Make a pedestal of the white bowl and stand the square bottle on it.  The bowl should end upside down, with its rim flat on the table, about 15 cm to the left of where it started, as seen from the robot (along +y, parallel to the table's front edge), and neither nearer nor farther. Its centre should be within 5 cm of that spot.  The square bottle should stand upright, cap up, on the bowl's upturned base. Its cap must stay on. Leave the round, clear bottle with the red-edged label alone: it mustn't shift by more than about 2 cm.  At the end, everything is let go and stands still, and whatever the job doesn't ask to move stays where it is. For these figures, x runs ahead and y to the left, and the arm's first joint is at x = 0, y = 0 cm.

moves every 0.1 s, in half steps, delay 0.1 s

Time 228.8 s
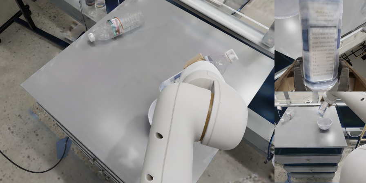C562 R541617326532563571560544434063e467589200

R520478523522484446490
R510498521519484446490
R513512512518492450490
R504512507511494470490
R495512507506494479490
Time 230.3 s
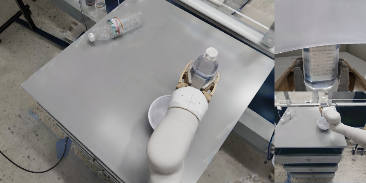C562 R544630334546508588589499454062e480602188

R505494496
R503492497
R503492497
R503492497
R503492497
R503492497
R503494497
R502496499
hold
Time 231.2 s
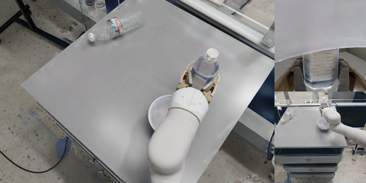C562 R544630334547508588588499453062e481603188

hold
R502502499
R502508499
R500512500
R500510500
R500510500
R500512500
R498516501
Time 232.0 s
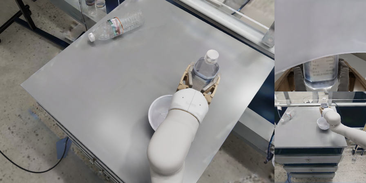C562 R545631334547507588588499453062e481604188

R500514500
R500516500
R500520500
R500500500500500500490
hold
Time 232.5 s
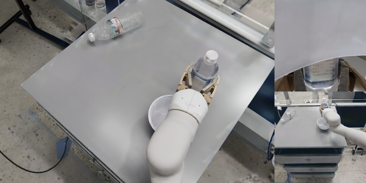C562 R544632333547507588588499453062e482604188

hold
hold
hold
R498502501500500500540
R498502501500500500540
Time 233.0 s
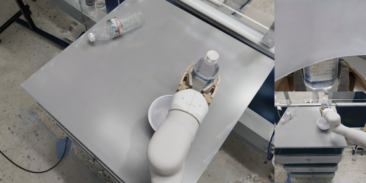C562 R545632333547507588588499453066e482604188

R498502501500500500540
R498502501500500500521
R492500491500500500540
R487500482500500500540
R476496457500500500540
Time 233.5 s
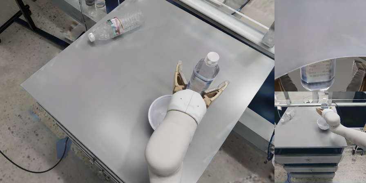C562 R543632333547507588588499453132e481604186

R464494441502500499528
R453490427502504499515
R443492419502504499505
R437496422503504497500
R443506422505508496500
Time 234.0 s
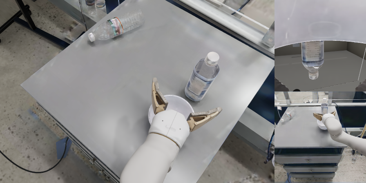C562 R530632317548506588588499452169e474600172

R449518433505508496500
R460526442505508496500
R477524459503506497500
R488518474502504499500
R495508485
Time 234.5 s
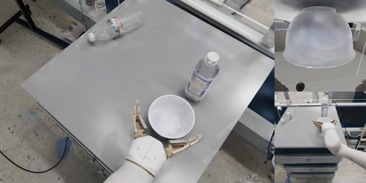C562 R520637304553501585585499447169e468598162

R498504494
hold
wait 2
R502504499
R501508502
R504522505502502499500
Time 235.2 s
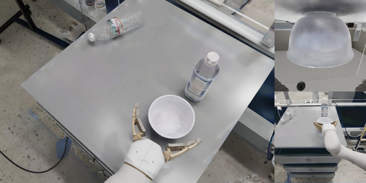C562 R519638303554501584584498446169e468598162

R505530509
R502538511501500502500
R504536510503502500500
R502530509
R499520508
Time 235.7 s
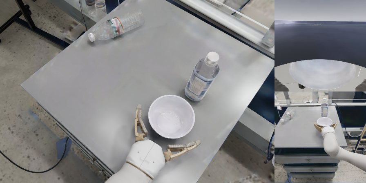C562 R521645304556498583583498444169e474602165

R500508503500500500460
R498504501500500500460
R498502501500500500460
R498502501500500500460
R498502501500500500460
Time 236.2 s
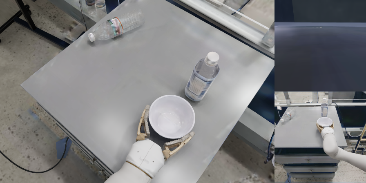C562 R521646304556498583583499444127e475604166

R498502501500500500460
R500502503498500501460
hold
hold
hold
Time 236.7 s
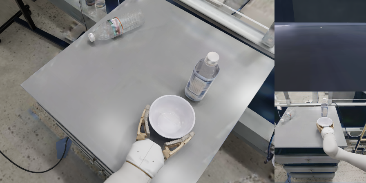C562 R521646304556498583583499444127e475603166

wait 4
R498496501499498498490
R498490501
R496478501488500484490
R493470504479500470490
R488462508468500454490
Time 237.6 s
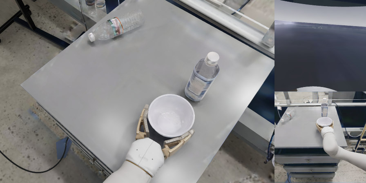C562 R520645305555501583583488445127e473601166

R482458513459498440490
R473458518456496435490
R469464522454496432490
R464470526452494430490
R458470528451492431490
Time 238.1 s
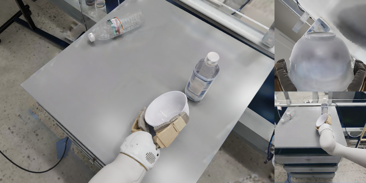C562 R516641309555506583559426467127e464591171

R458474528452492433490
R457474530454490432490
R458480531454490432490
R458482531452488433490
R458486531452488433490
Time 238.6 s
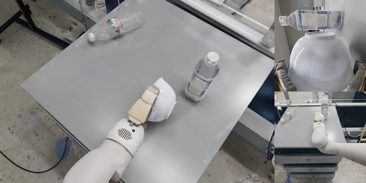C562 R506640316553513584500401515126e458585177

R458488531455486433490
R460496530454486434490
R463500527454486434490
R463508527454484434490
R466514525454484434490
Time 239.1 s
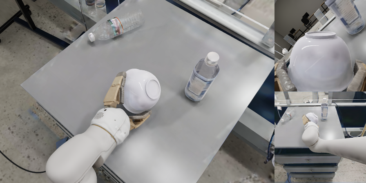C562 R496642323552520583441438551126e457584184

R472524519456484440490
R478532517459484443490
R486536512470488457490
R491538508479492470490
R498526504488496484490
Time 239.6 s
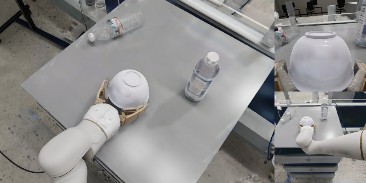C562 R490652327551525582416495554126e458584191

R501514502498500494490
R503502500
R503496500
R501492502
R503492500
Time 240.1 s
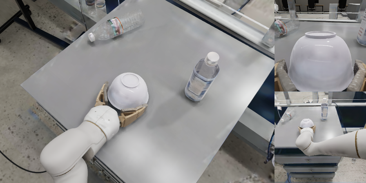C562 R490656327551526582415501553126e459584194

R503492500
R502492499
R502492499
R503490500
R503490500
R503490500
R503494500
R503498500
R503502500
hold
R502502499
R502504499
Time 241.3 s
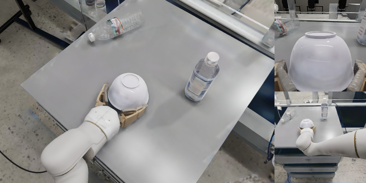C562 R490657328552526582415501553126e459585195

R502508499
R500500500
R500500500
hold
hold
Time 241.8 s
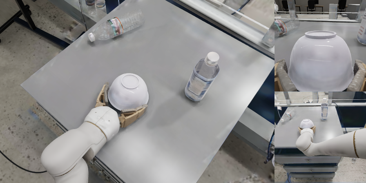C562 R490657328552525582415501553126e459585196

hold
R500498500500500500525
R500498500500500500525
R500498500502500499520
hold
hold
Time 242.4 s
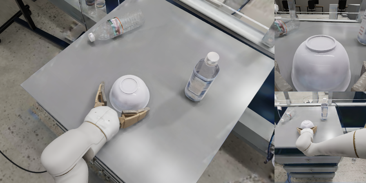C562 R490657328552525582415501553150e459585195

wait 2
R502486499
R500472497
R506442495504500499500
R513420494506498498500
R538412488515496493493
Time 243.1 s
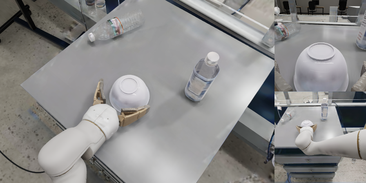C562 R490650327551524583415501552150e458584192

R561414482522494489493
R593446472519494489484
R611470470515496490487
R626500465506500495483
R626512465502502499488
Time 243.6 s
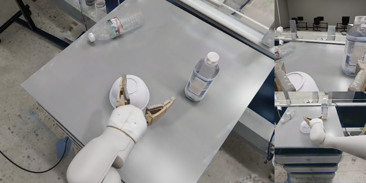C562 R509635323546506588411501546130e459583184

R616514466500504500494
R601514470
R572510480
R549508484
R523504493
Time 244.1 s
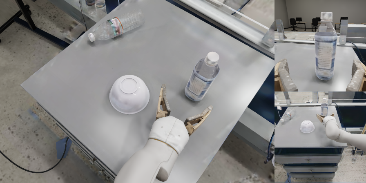C562 R532638317547506588412501547121e463586184

R512502495
R503498497
R503496497
R503498497
R503498497
R503496497
R503496497
R503498497
R503498497
R503498497
R503496497
R503496497
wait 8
R506502510500500500483
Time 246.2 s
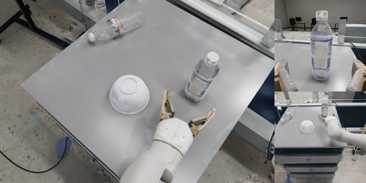C562 R534638316548506588412501548121e464587185

R511504519500500500483
R517510535500500500485
R524512548500498500492
R527512556497498500489
R530514559498500501492
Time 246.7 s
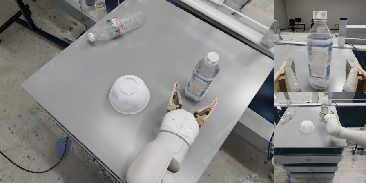C562 R540638323548505588412501548097e467589190

R523510554500500500495
R517512547
R512508532
R506508522
R501508513498498501460e511510504
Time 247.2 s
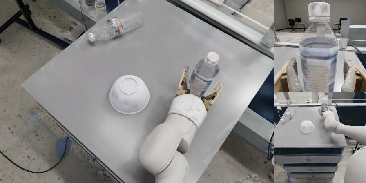C562 R545638333548505588412501548091e471592200

R498506507498498501460e509508498
R502506499500500500460
R500504500500500500460
R497504503500500500460
R498504501500500500460
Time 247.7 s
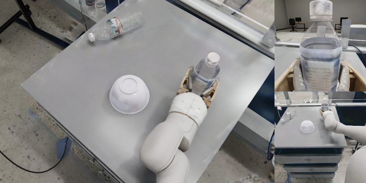C562 R546639334547505588412501547064e472593200

R497504503
R497504503
R497504503
R497504503
R497504503
R497504503
R498504501
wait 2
R496492501
R493480501
R476458500
R460438497
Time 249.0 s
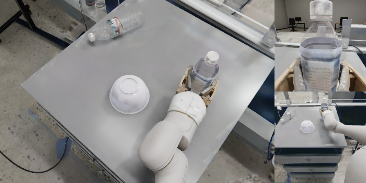C562 R544637334548506588412501548064e470592199

R435424498
R416418498
R404422499
R398428499
R392446498
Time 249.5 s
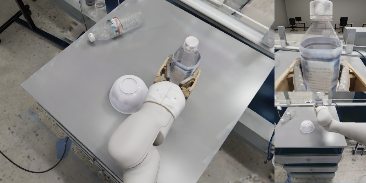C562 R526623333548507587412502548064e461584192

R385458499
R390476498
R397488497
R418500497
R438504498
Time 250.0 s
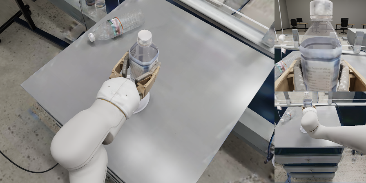C562 R500618333548506588412501548064e457582185

R466506498
R482506500
R494502500
R496498501
R499496498
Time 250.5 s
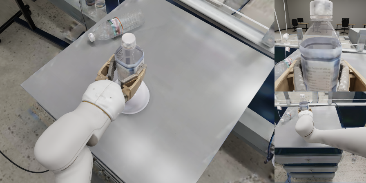C562 R494620332548506588412501548064e456582185

R499496498
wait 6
R498504501
R498508501
R500508500
R501510502
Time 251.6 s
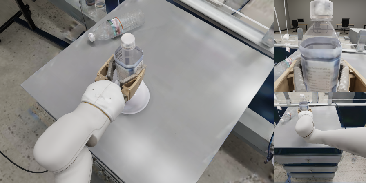C562 R493620332547505588412501547064e456582185

R501512502
R501512502
R503510500
R502512499
R502512499
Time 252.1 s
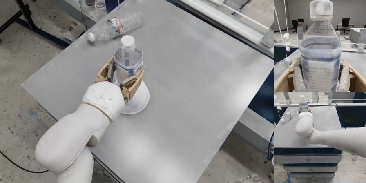C562 R493622332547505588412501547064e456582186

R503510500
R503508500
R503508500
R503506500
R503506500
R503506500
R503506500
R503506500
R503506500498500501540
R502506499498500501540
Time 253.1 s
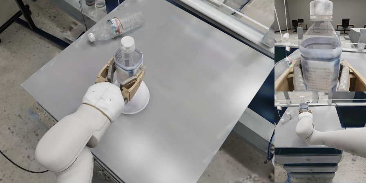C562 R493622332547505588412501547068e456582186

R502502499500500500539
R502498499500502500519
R495496488500502500520
R486494478502500499516
R472488450502500499523
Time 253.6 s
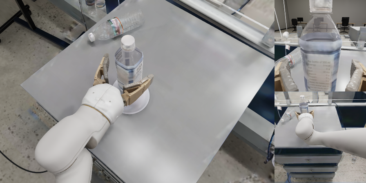C562 R492624331548506588412501548120e456582184

R463484426502500499517
R460476418502500499508
R460476418
R470478438
R482482460
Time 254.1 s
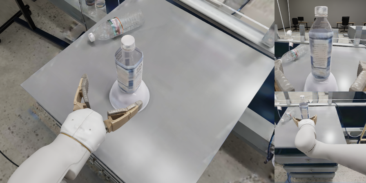C562 R483622314547507588412501547139e451581168

R491490481
R499492493
R500494497
R500494497
R500494497
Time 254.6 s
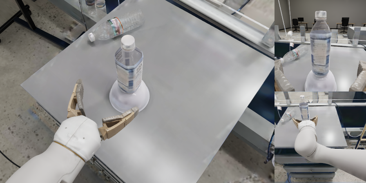C562 R481621311547506588412501547139e449581164

R500496497
R500496497
hold
hold
hold
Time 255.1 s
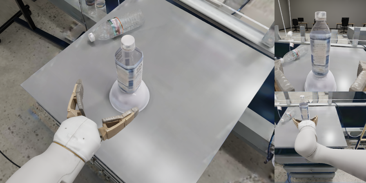C562 R481621311547506588412501547139e449581163

hold
hold
hold
hold
hold
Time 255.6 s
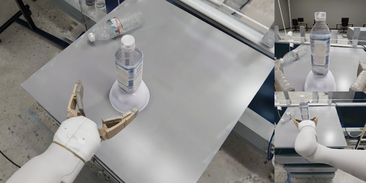C562 R481621310547506588412501548139e449582163

done
